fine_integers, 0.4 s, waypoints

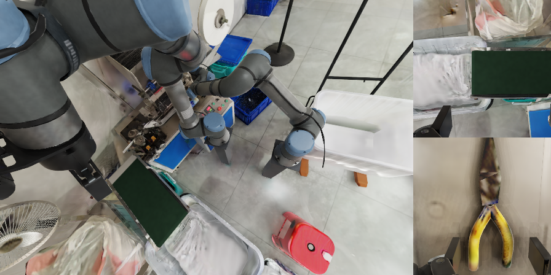R 356 506 629, 1 4 -100, -34 -94 -4, 64. L -423 288 1360, -43 23 -87, 35 94 7, 87. Camera -344 -23 1658, 29 30 -91, 35 -92 -19
35589,50637,62873,-30507,5409,-103,6423,-42272,28804,136042,-4433,-26107,-2126,8711

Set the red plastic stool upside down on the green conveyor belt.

35259,43227,71393,-30420,5390,-46,8760,-42281,28815,136034,-4429,-26110,-2115,8712
